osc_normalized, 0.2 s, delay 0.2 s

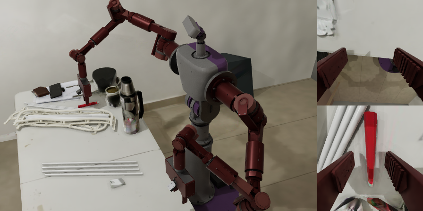R 464 -604 44, 1 0 -100, -6 -100 0, 42. L 367 405 129, -7 -3 -100, 0 -100 3, 66. Base. Head -20 54. Camera 915 1260 1279, -38 -73 -56, -89 46 0

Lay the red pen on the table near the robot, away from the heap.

[-0.003, 0.000, -0.046, 0.000, 0.000, 0.000, 0.07, 0.000, 0.000, 0.000, 0.000, 0.000, 0.000, -0.44, 0.000, 0.000, 0.000, 0.000, 0.000]
